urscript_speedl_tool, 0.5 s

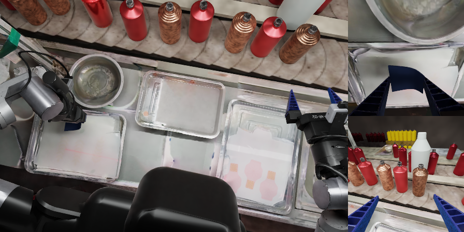R 379 771 226, -5 26 96, 100 1 5, 103. L -350 995 188, 0 100 0, 100 0 -10, 62. Camera 1076, 0 98 20, 100 0 0

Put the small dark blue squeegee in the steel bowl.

speedl(in_tool([0.000, 0.000, 0.000, 0.00, 0.00, 0.00]), a=5) # right
rq_move(0) # right
speedl(in_tool([0.132, 0.042, 0.001, 0.00, 0.00, 0.00]), a=5) # left
rq_move(112) # left
